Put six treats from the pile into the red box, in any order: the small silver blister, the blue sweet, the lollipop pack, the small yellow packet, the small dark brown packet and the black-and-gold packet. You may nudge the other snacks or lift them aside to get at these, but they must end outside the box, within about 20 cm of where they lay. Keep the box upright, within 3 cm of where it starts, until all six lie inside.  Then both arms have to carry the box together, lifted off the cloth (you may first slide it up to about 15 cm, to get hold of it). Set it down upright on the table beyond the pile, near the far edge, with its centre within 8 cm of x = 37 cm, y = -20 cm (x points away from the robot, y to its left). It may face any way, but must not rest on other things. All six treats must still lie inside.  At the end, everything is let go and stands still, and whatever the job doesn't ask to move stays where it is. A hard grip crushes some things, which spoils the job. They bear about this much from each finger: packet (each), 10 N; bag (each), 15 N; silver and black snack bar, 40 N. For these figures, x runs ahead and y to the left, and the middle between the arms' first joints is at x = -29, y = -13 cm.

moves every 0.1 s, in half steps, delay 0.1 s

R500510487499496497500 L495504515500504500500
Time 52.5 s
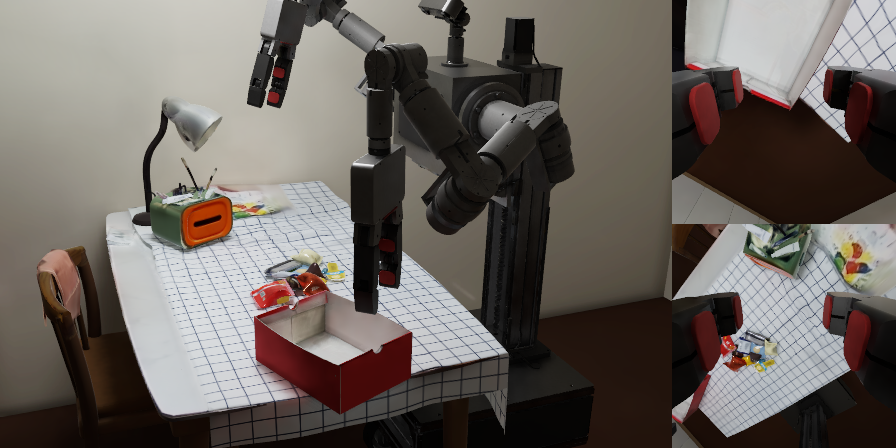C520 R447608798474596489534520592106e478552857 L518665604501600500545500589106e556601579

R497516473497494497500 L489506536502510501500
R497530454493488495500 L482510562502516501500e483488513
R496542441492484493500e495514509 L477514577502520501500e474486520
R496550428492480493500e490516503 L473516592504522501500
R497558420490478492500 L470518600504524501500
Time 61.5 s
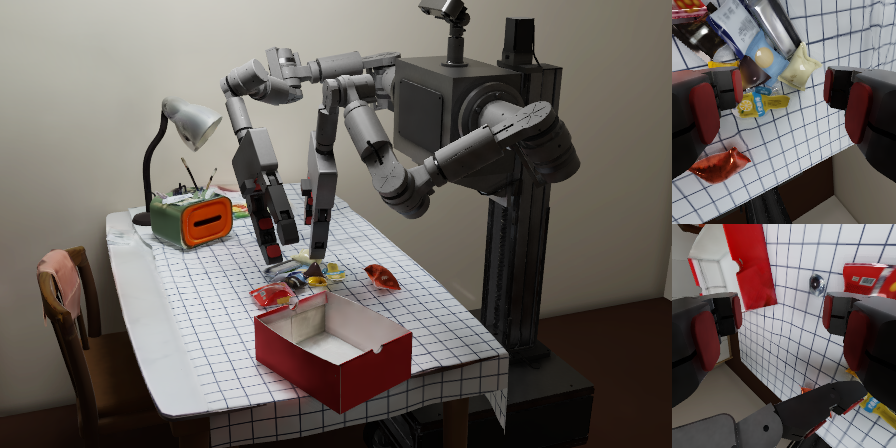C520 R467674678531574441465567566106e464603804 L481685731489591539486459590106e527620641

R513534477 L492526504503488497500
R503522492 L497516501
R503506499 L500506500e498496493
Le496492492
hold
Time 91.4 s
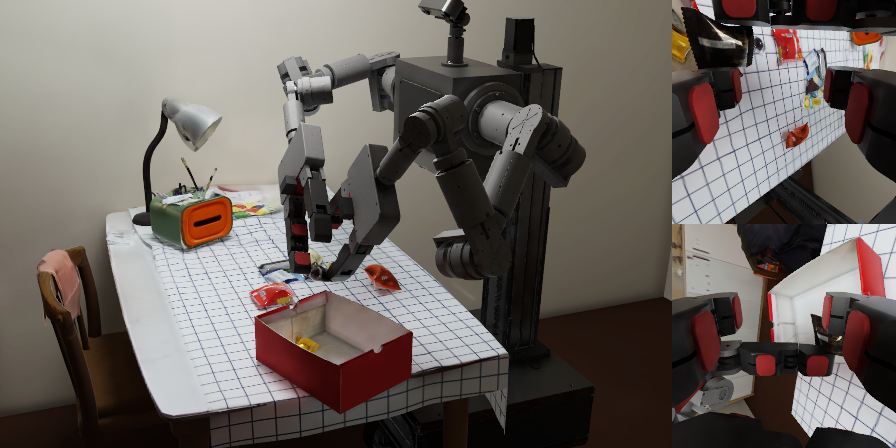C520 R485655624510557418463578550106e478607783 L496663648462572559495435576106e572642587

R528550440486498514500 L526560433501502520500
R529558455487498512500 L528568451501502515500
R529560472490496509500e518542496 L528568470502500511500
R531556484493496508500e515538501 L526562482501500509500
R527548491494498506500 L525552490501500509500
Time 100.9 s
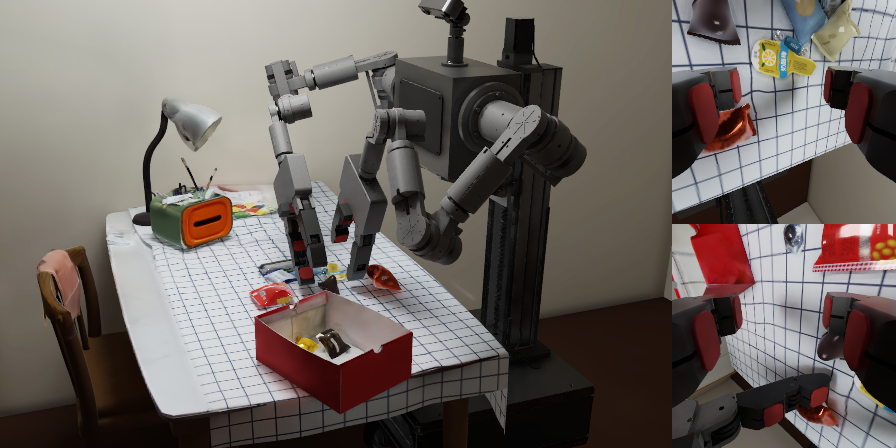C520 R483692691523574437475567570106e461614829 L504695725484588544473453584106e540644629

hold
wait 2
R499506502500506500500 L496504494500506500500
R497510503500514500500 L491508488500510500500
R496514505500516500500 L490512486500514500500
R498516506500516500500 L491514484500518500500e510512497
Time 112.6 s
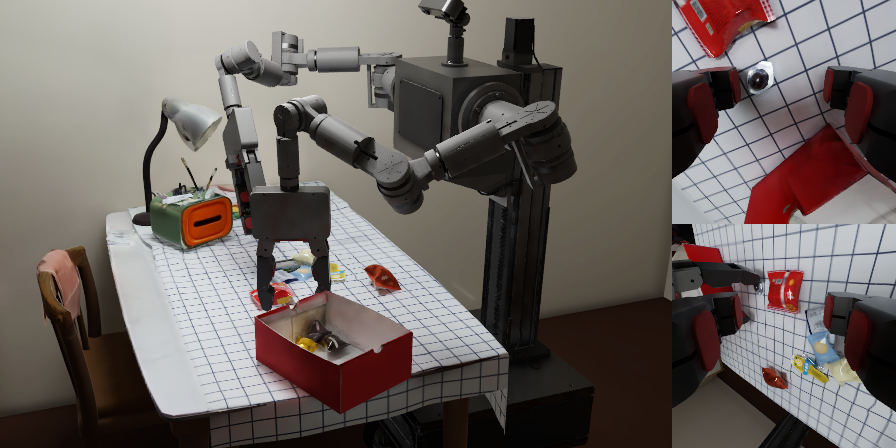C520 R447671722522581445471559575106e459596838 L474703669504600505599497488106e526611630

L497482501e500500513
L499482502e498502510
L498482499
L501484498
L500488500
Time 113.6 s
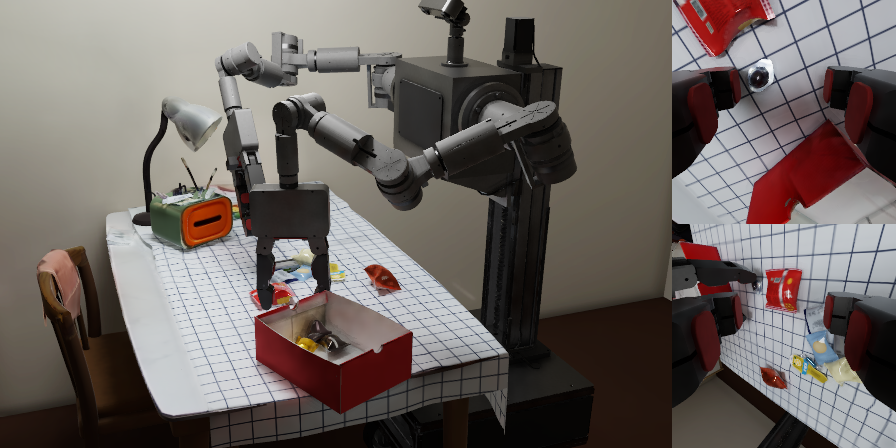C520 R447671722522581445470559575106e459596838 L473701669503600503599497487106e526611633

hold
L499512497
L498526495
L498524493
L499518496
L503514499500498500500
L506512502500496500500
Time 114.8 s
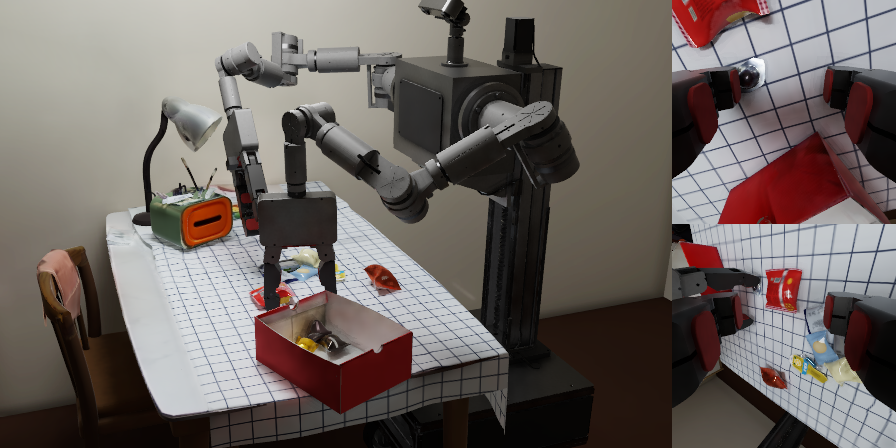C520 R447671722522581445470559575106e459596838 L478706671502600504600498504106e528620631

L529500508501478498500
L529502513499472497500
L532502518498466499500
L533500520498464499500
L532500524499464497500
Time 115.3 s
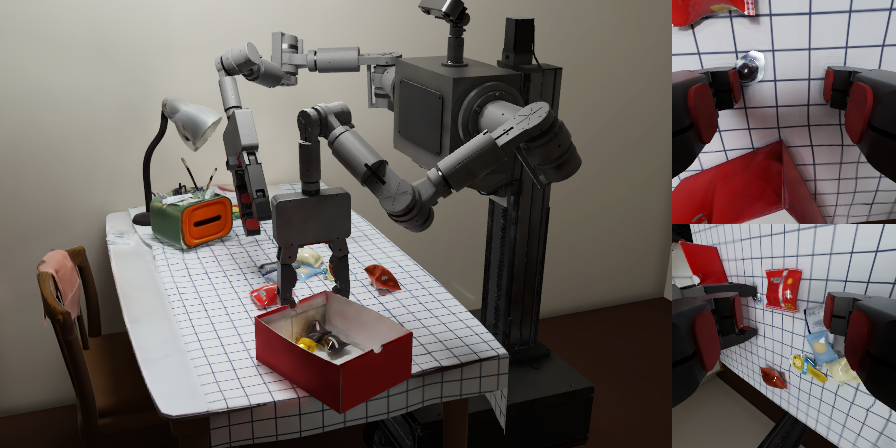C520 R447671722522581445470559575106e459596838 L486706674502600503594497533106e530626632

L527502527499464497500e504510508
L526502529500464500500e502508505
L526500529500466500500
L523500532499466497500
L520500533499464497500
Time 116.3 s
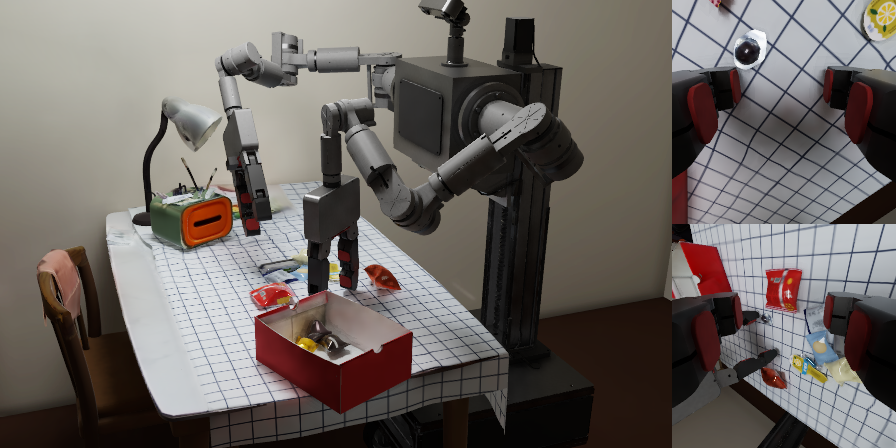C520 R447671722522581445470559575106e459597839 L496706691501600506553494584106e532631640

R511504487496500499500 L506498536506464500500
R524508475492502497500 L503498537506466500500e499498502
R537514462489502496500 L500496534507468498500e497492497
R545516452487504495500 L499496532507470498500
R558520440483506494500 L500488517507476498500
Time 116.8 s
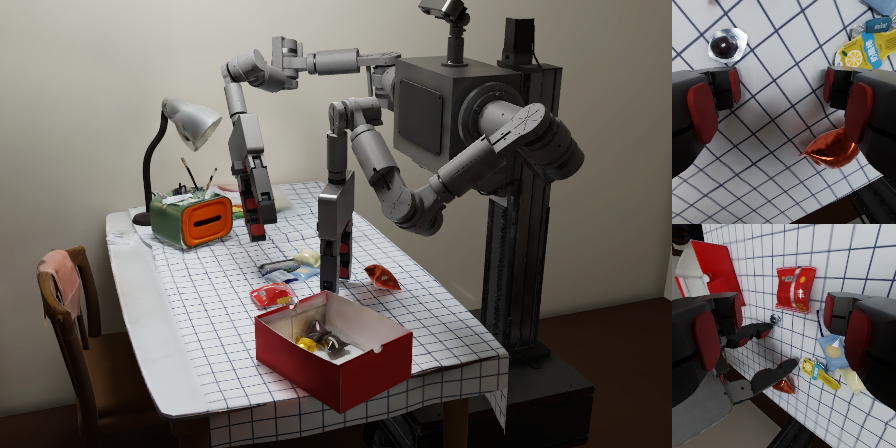C520 R454673713522575438473566570106e460602841 L497705700498599512524489596106e533633641

R565522432479506493500 L501478504509480499500
R568526429477506492500 L508478507513476498500e503504469
R570526425477506492500 L514482516515472499500e507510464
R571526428479504493500 L518488519515472499500
R564522434479504493500 L523494530516470497500
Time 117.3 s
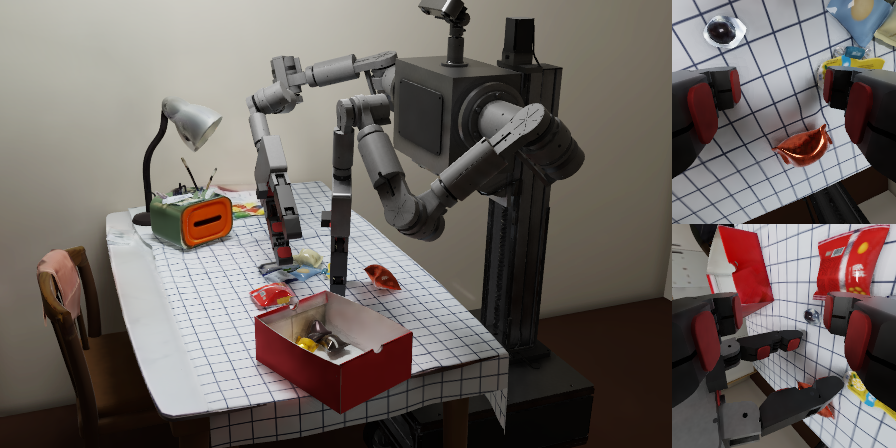C520 R471680695523560424481580557106e463616845 L499700704495597524501476597106e535637637

R554522445483504494500 L525498530514472497500
R544524454485504495500 L525496530513474498500e519526483
R530528470491504497500 L520498522511478500500e515520476
R518532481494502498500 L514500516511482500500
R508532490 L506502506506490500500
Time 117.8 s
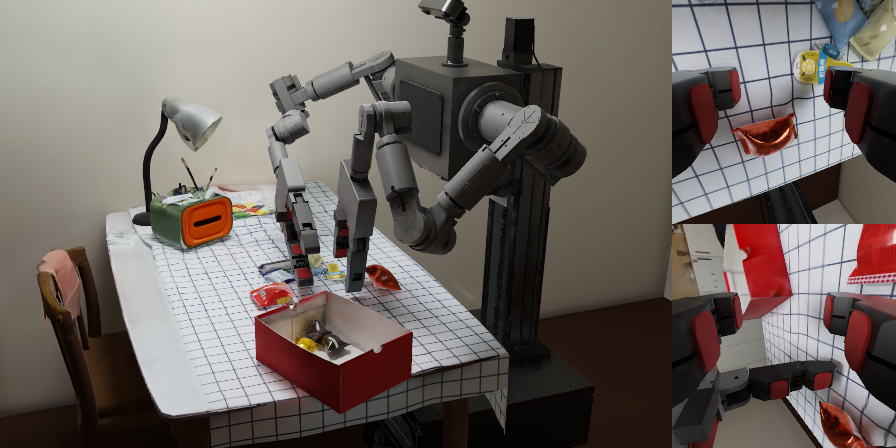C520 R481686684523550416486587548106e466627845 L504699711490594533481466592106e539643635

R504528495
R503516499
R502504501
hold
hold
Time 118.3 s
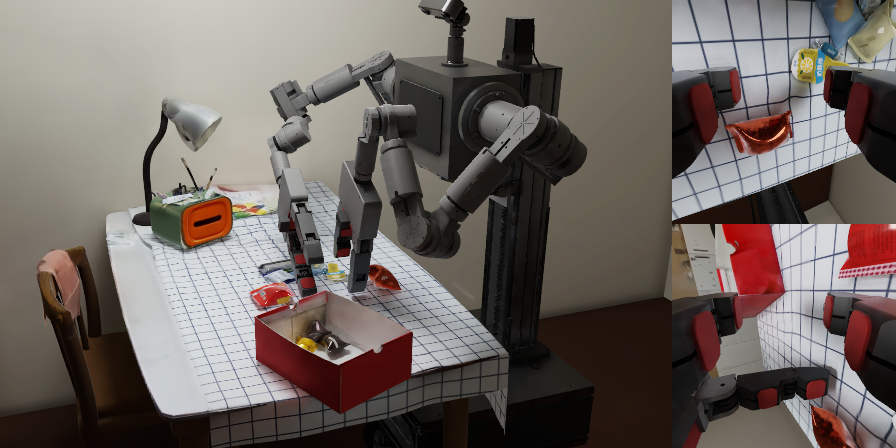C520 R482691684523550416487587548106e467630843 L505699711489593534478464591106e540645634

R489500496500502500500 L489500496500502500500
R480500491 L480500491
R472500488500504500500 L473498486500504500500
R469498487500506500500 L468500484
R470500483 L469500480500504500500
R471502479 L472500477e489476471
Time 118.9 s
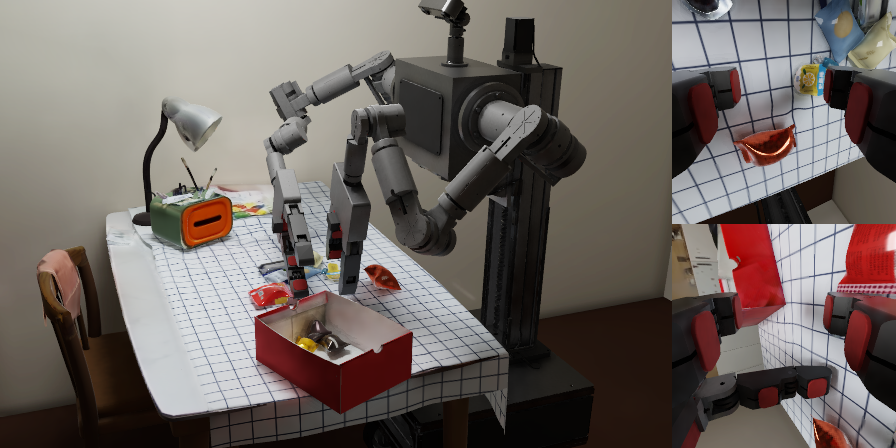C520 R476691681521550416488587548106e467631841 L499699708490593534481464591106e539643632

R479504482 L478498479e491478471
R485502484 L483498481
R493502491 L493500491
hold
hold
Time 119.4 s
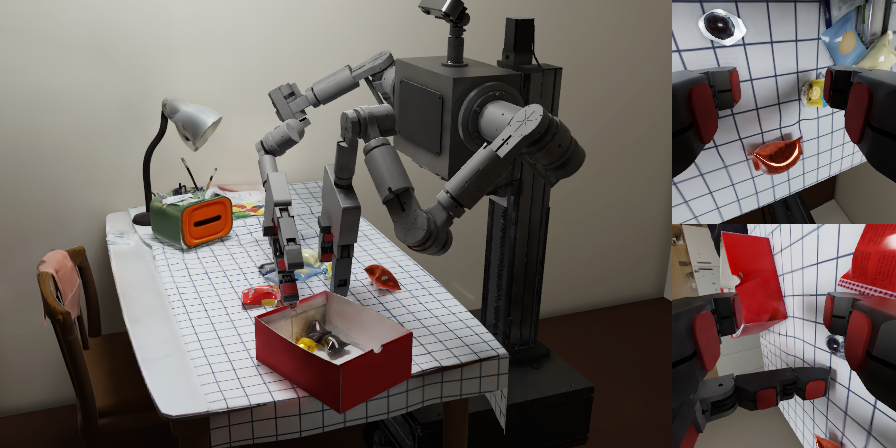C520 R471691677520549415488587548106e467632838 L495699704491593534481464592106e538639627

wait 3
R499502508500514500500 L502502494500514500500
R497504514500528500500 L502504488500528500500
R495502515499532502500 L503504486500532500500
R493502514499532502500 L504504489500532500500
R496504511499530502500 L502504490500530500500
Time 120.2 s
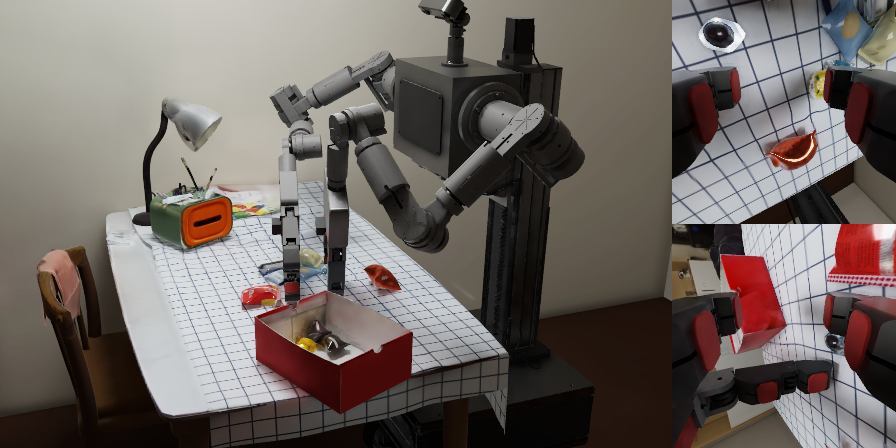C520 R471692680501550413500587550106e471636843 L495700702499593536503465593106e537637625

R498512512501528503500 L502506490500528500500
R501514509501516503500 L498508495500514500500e493482489
R509514505 L495512496e498490489
R504506501 L497508497
L500502500
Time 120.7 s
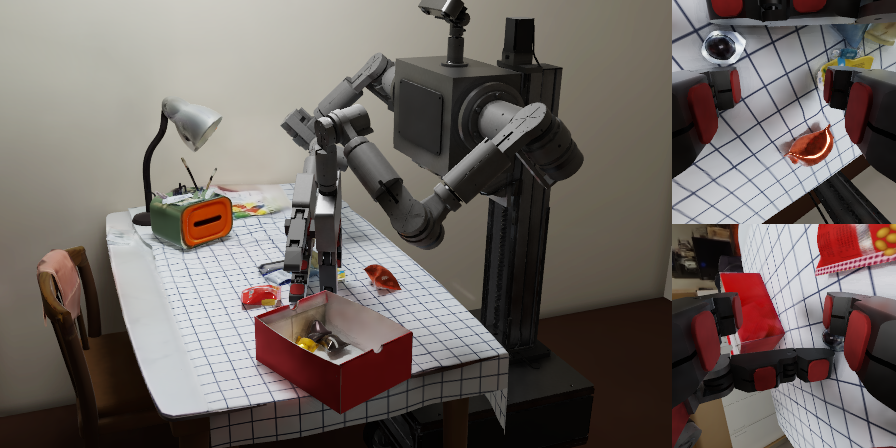C520 R472694681490550414505587549106e481649844 L494702700503593536513464592106e535633623

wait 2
R504500499
R509500499 L500498500
R511500500
R511502500
R509500499499500496500
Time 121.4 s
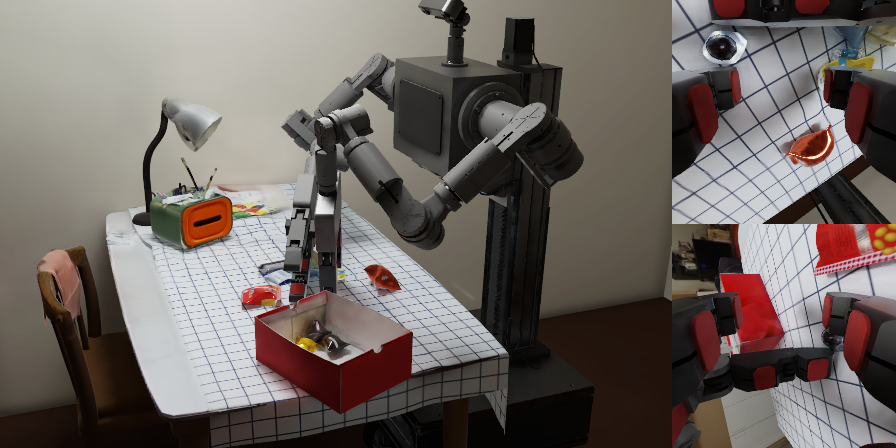C520 R473694681490550414505587549106e481650844 L494702700503593536513464592106e535633623

R507498498499500491500
R507500498499500491500
R508500501499500491500e501502503
R504498499
hold
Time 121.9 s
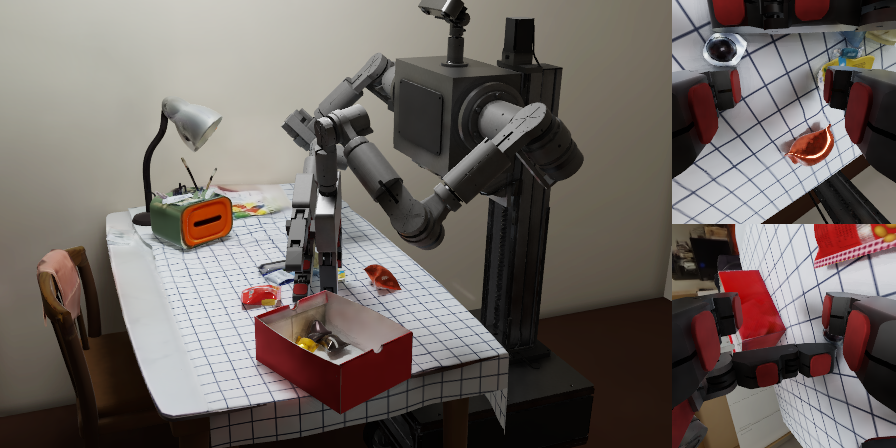C520 R474694681492550414509587549106e481650845 L495702700503593536513464592106e535633623

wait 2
R500500500 L500496500
R497500501499500497500 L498492499
L497488501
R500498500499500496500 L497488501
R498500499 L496486501
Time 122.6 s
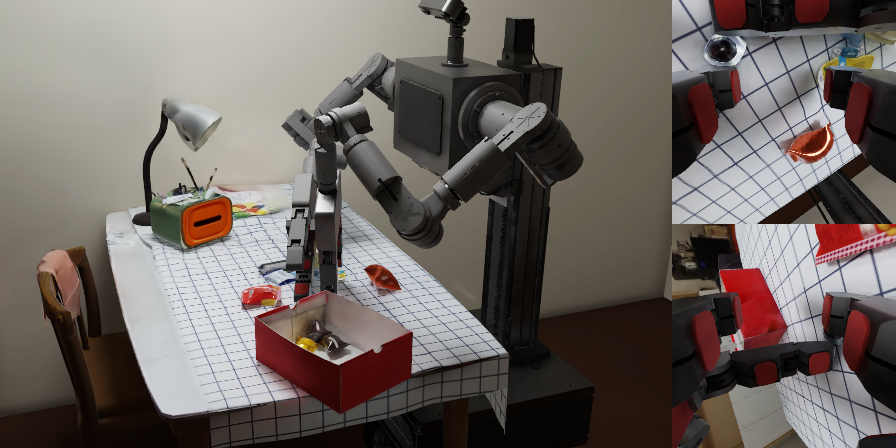C520 R475694681494549413511587549106e481649845 L495700700503594535513465593106e535632623

R497500501499500496500 L496486501
R497500501499500496500 L496486501
R497500501500500494500 L496486501e491480495
R498500499 L496488501e492480493
R497500501499500496500 L496490501
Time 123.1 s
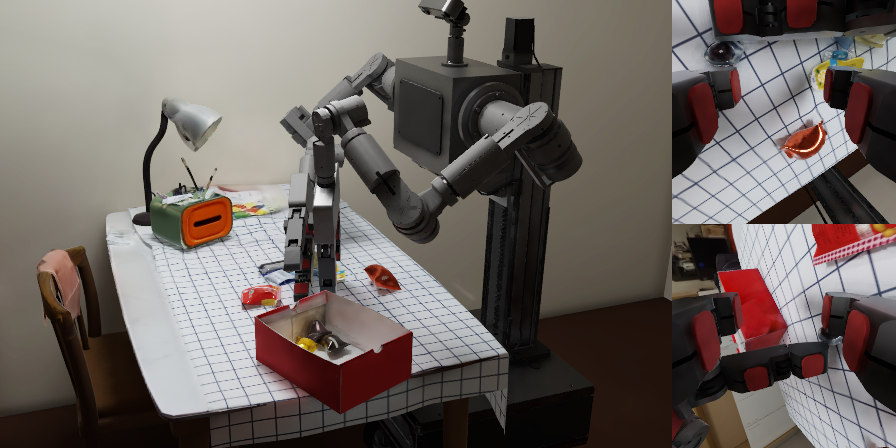C520 R474694681495550413514586549106e479648845 L493696700503593536513464592106e533629623

R497500501e490486505 L498498499
Re489486502 L500506500
L502514501
L500518500
R498500499499500497500 L498518499
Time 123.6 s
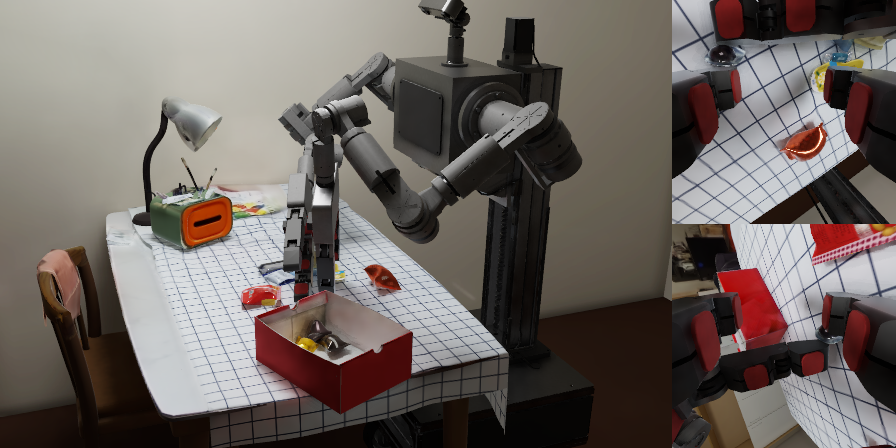C520 R474694681496550413516586549106e478645846 L493698700503593536513464592106e533629622

L497518501
R497498501498500493500e483478505 L493508502
R496498501500500489500e479470505 L489500500
R494500500500502489500 L489496500
R494500500499502491500 L491494501
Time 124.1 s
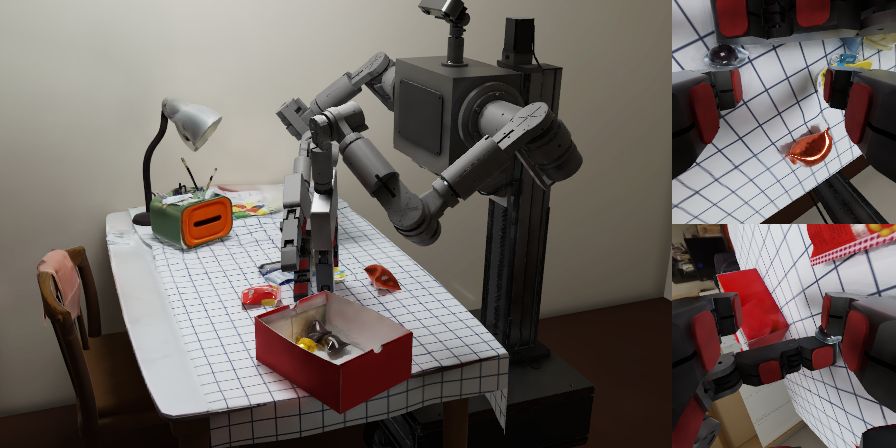C520 R473694681499549413521585548106e475642846 L492701700503594535513465593106e534629622

R496500501498500493500 L491496501
R497498501498500493500e486478503 L491496501
Re489484502 L496498501
hold
hold
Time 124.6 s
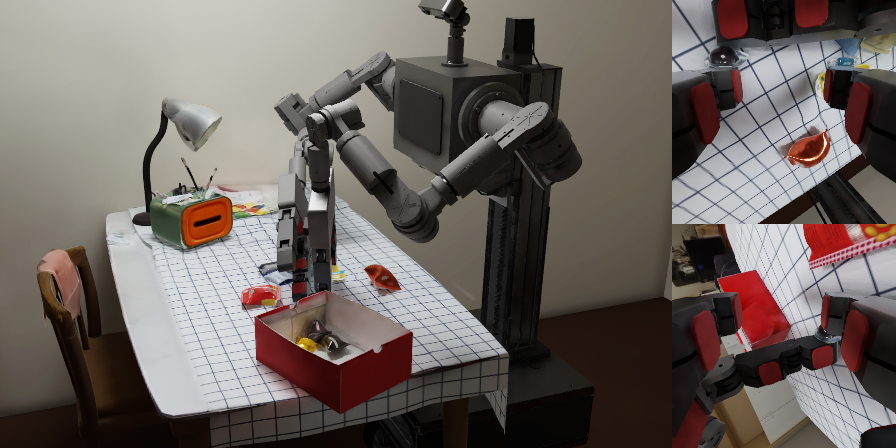C520 R472694682500549413524585548106e473639847 L491700700504594535513465593106e533628623

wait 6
L497498501
R500498500
R500492500 L498492499
R498488499 L498488499
R501482498 L498482499
R500476500 L500478500
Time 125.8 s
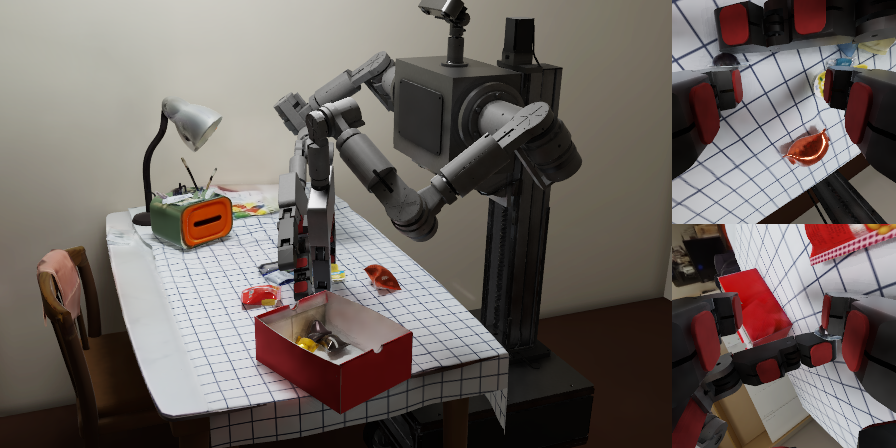C520 R473692682501549413525584547106e473638847 L491698700503594535513465593106e532627623

R498476499 L500476500
R498480499e485476499 L500478500
R500488500e489480500 L499488502
R500494500 Le498488495
Le498490495
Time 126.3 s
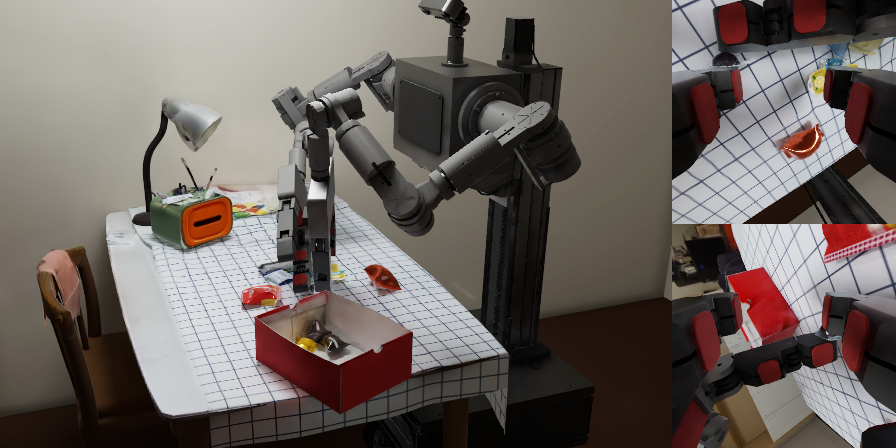C520 R472688682501549413525584548106e471635847 L490693701503593536513464593106e531624623

hold
hold
hold
R501486496499498502500 L497486497
R504472495 L496470494502498501500
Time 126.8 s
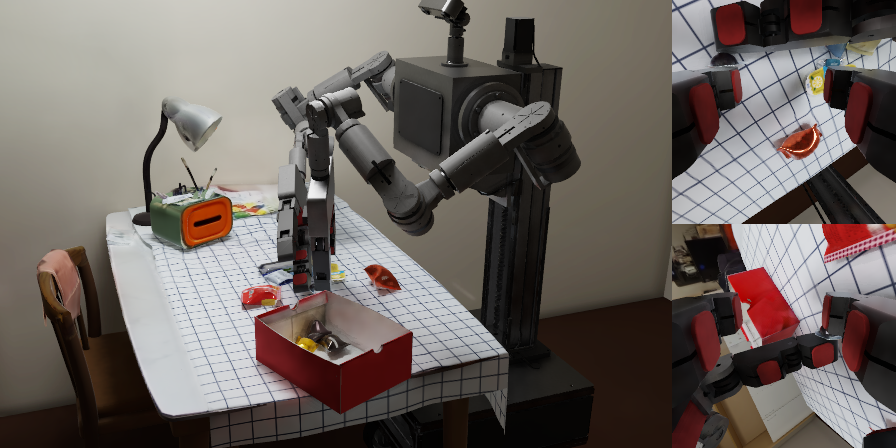C520 R473687682501549413525584548106e470633846 L491692700503593535513464593106e531623622

R507456488501496504500 L498454489505496504500
R507446481502494505500e473456475 L500446483507494505500
R511436464502492507500 L501438467508494507500
R515428448500492511500 L504432453509494510500
R521434429502490513500 L508438431512492513500
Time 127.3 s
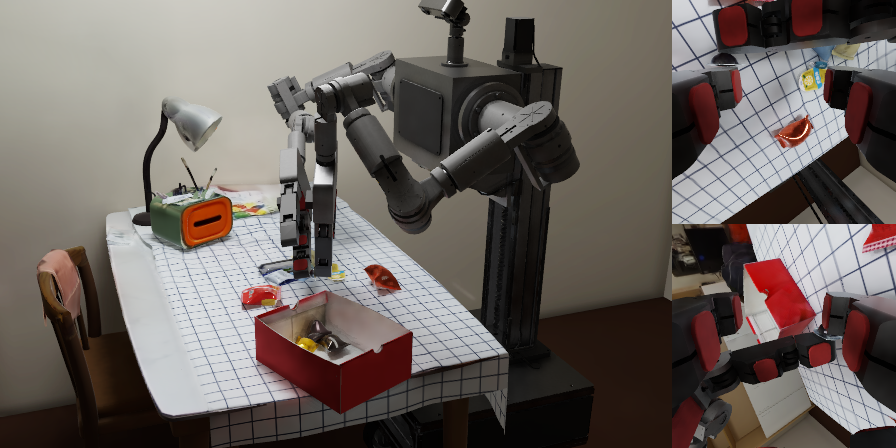C520 R475672674502550414516585550106e465625836 L491677693496591541510459591106e535622612

R524440415502490513500 L511444417514492516500
R530454405501490515500 L514460407514492516500
R534466400500490517500 L519472401513492517500
R535476398500490517500 L520482397513494517500
R533482397500490517500 L520488397513494517500
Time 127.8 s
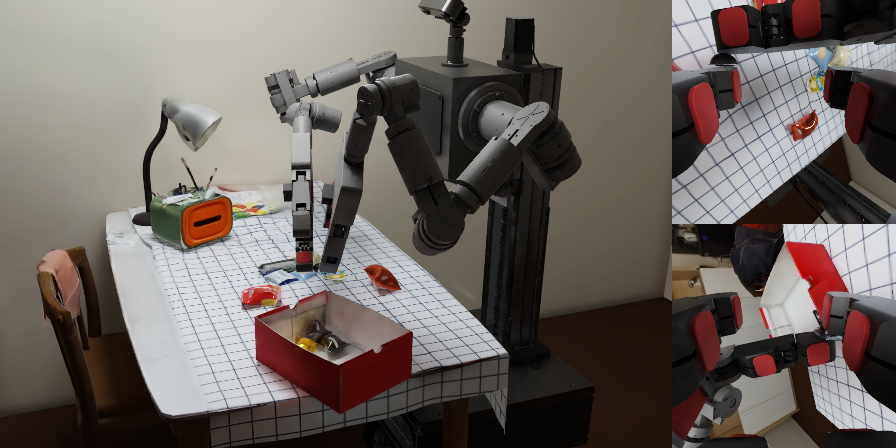C520 R481661649502551414498586551106e466617810 L495666668479583552511449585106e553629592

R535494398500490517500 L520496399512494519500
R537498397500488517500 L518504396512494519500
R535514409500488517500 L520520409511494517500
R536528419499488515500 L520534420511494517500
R534542440500490513500 L519548441509494516500
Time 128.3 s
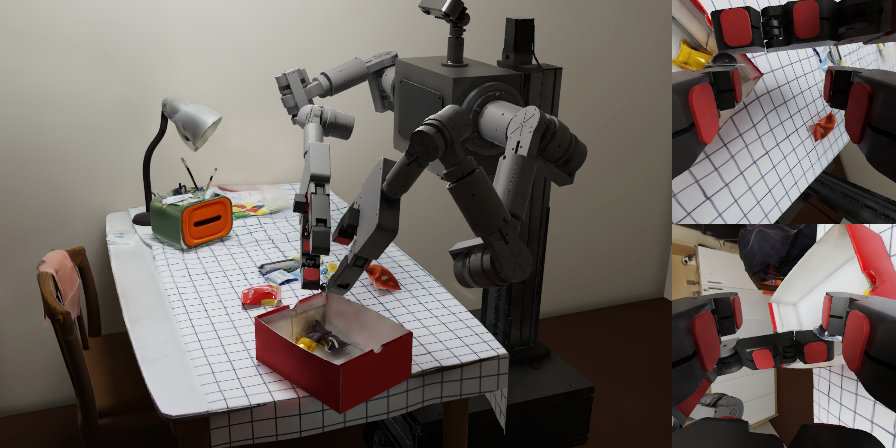C520 R488663623502552415479584550106e475614787 L500669643463572559516443580106e580643584

R531550456500490511500 L517554459508494513500
R525550471498488510500 L515552471505492510500
R522546480497490508500 L511548481505492508500
R517538487499492504500 L506542489504494508500
R513532492499494504500 L504536495502494507500
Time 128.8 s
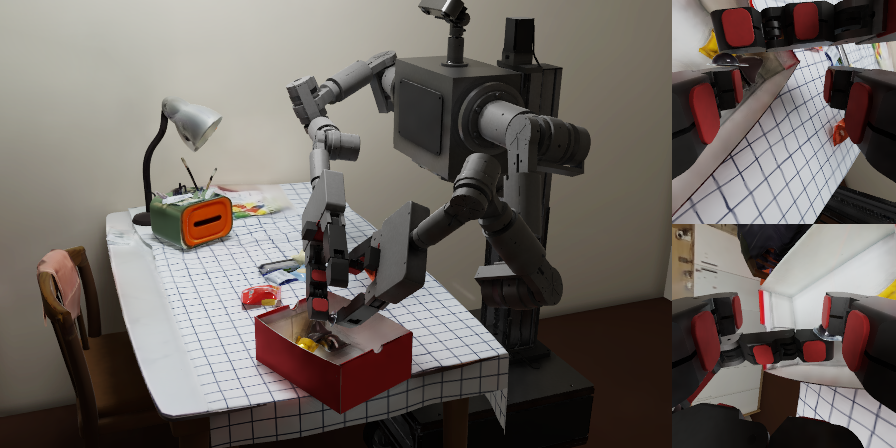C520 R494676616506552415467582547106e483617779 L503683635453565560516439578106e593658595

R508524495499496502500 L501524496501496504500e463538567
R506518496499496502500 L503516499499496504500e450528563
R505508498 L498504499
Le507502498
Le532496477
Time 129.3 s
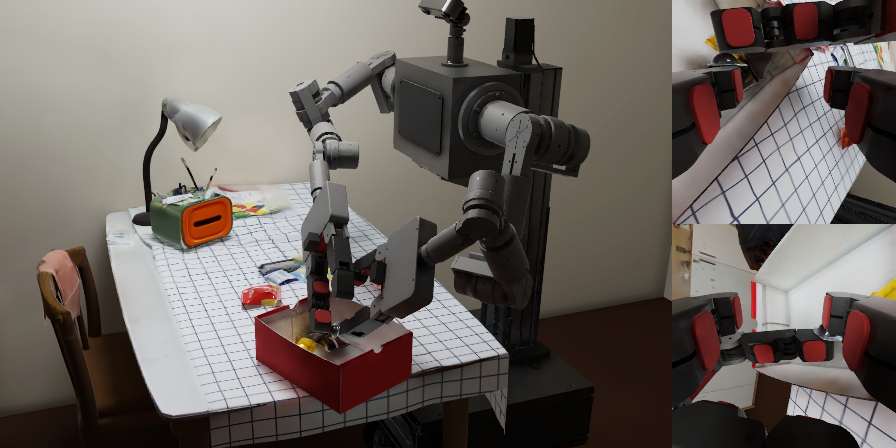C520 R495680615507551414464582546106e485619778 L504687634450563559516439578106e585665609

Le540496472
Le543496471
R496496499 L502502501
R492496499 L504504501
R491492497 L506504502e494502511
R489490496 L509506505e499502508
